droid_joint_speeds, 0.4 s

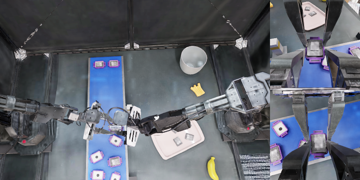R joints 9 16 13 -45 20 58, -26 83 117, 15 71 -69, 97 -22 -2, 28. L joints 7 -10 63 -140 24 153, -22 103 107, -20 -83 -52, -97 24 1, 37. Camera -238 21 1019, 39 -2 -92, -6 -100 0

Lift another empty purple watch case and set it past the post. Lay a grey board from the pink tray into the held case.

[-0.01, 0.00, 0.00, 0.00, 0.00, -0.01, 0.32, 0.00, 0.00, 0.00, 0.00, 0.00, 0.00, 0.58]
